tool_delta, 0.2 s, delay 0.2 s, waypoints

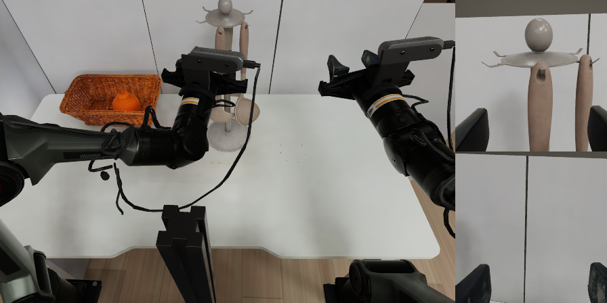R 233 325 485, -15 1 99, 99 -3 15, 62. L -32 339 522, 18 -13 97, 98 2 -18, 62. Camera 711, 0 78 63, 100 0 0

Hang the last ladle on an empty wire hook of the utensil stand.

R499500500500500499501 L519501497499499499499
